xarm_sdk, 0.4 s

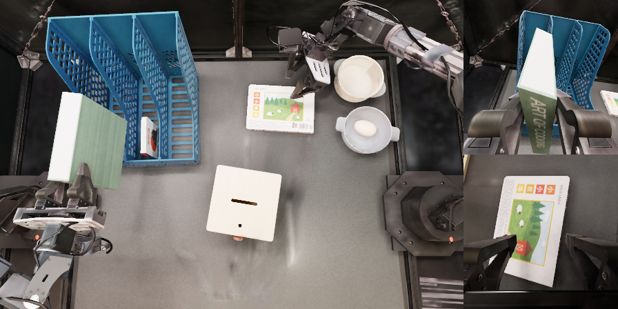R 318 -137 60, -31 46 -83, 95 9 -30, 62. L 80 298 249, 92 -4 -39, 3 -99 16, 27. Camera 15 -5 788, 17 3 -99, 0 -100 -3
right.set_servo_cartesian([317.9, -137.4, 60.2, -160.2, -27.9, 86.0])
right.set_gripper_position(843)
left.set_servo_cartesian([80.4, 297.6, 249.0, 157.5, -65.4, 22.3])
left.set_gripper_position(360)

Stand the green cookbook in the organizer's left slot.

right.set_servo_cartesian([317.8, -137.5, 60.1, -160.2, -27.8, 86.1])
right.set_gripper_position(850)
left.set_servo_cartesian([86.0, 310.5, 238.2, 180.0, -70.5, 1.3])
left.set_gripper_position(0)
